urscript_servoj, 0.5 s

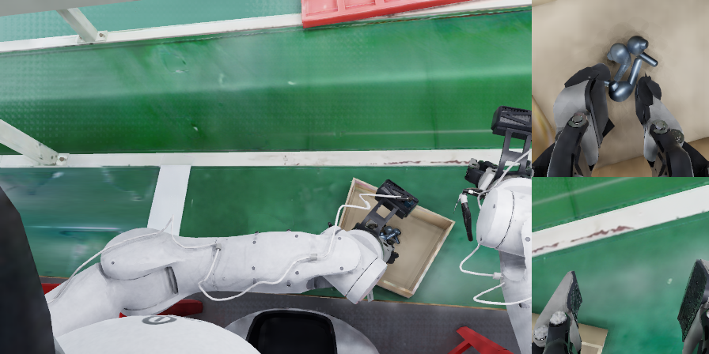R joints -96 -40 105 -117 -44 26 65, 428 -449 148, 64 -16 -75, -25 -97 0, 80. L joints 32 -112 0 -63 36 47 -56, 318 -255 40, 36 -28 -89, -61 -79 0, 19. Camera 140 -201 856, 35 23 -91, 8 -97 -21
servoj([-1.6743, -0.6944, 1.8346, -2.0479, -0.7745, 0.4533, 1.1297]) # right
rq_move(85) # right
servoj([0.5567, -1.9583, -0.0062, -1.0935, 0.6207, 0.8197, -0.9714]) # left
rq_move(215) # left

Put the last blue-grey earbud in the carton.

servoj([0.5693, -1.9600, -0.0035, -1.0851, 0.6256, 0.8187, -0.9597]) # left
rq_move(176) # left
